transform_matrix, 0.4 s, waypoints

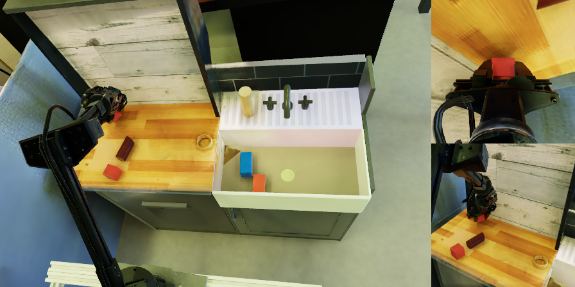R 426 230 29, 27 46 -85, -86 51 0, 30. Camera 11 -251 700, 44 24 -87, 15 -97 -19
matrix: -0.436 -0.859 0.269 0.426 -0.727 0.513 0.457 0.230 -0.530 0.004 -0.848 0.029; gripper: 0.030

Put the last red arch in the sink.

matrix: -0.436 -0.858 0.270 0.426 -0.731 0.513 0.450 0.224 -0.525 -0.001 -0.851 0.052; gripper: 0.000
